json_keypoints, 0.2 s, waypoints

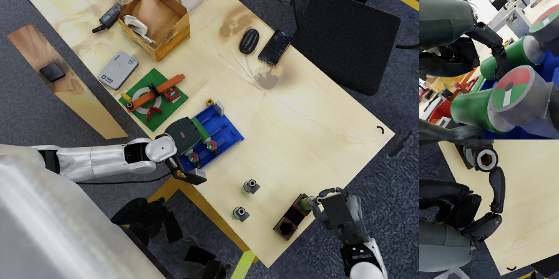R 422 -207 139, -14 75 -65, 98 19 1, 19, tips 23 112 126, 3 136 137, -23 94 76, -48 99 82, -69 120 74. L 319 178 30, 7 23 -97, -98 21 -2, 44, tips 19 -62 78, 10 -147 141, -18 -102 65, -33 -120 76, -54 -128 64. Camera 180 -41 901, 23 20 -95, 66 -75 0
{"right": {"points": [438.9, -297.4, 216.7, 403.5, -211.0, 139.0, 441.4, -203.8, 139.3], "thumb": [22.6, 112.0, 125.8], "index": [2.8, 135.9, 136.7], "middle": [-22.6, 94.1, 76.0], "ring": [-47.5, 98.8, 82.4], "little": [-69.0, 120.5, 74.2]}, "left": {"points": [311.5, 151.1, 146.6, 287.9, 185.1, 29.4, 350.9, 171.5, 30.5], "thumb": [19.4, -61.8, 78.3], "index": [10.3, -147.2, 141.3], "middle": [-17.9, -101.5, 65.4], "ring": [-32.9, -120.0, 75.9], "little": [-54.1, -128.1, 63.9]}}

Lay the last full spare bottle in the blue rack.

{"right": {"points": [418.2, -298.0, 216.4, 409.6, -205.6, 139.6, 429.6, -205.8, 139.7], "index": [2.8, 135.7, 136.7]}, "left": {"points": [312.6, 150.1, 146.2, 283.9, 185.9, 29.5, 354.7, 170.7, 29.9], "thumb": [19.5, -62.7, 78.9], "index": [10.2, -147.1, 141.3]}}
